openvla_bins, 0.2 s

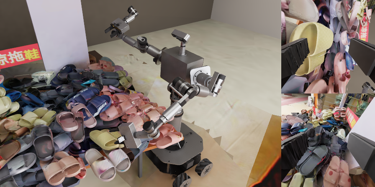R -263 -502 1806, -76 61 -23, -63 -60 49, 72. L -156 259 1304, -79 16 60, -35 -91 -21, 72. Camera 1197, 0 -83 -56

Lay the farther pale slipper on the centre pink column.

128 128 128 128 128 128 255 127 129 131 128 128 128 116
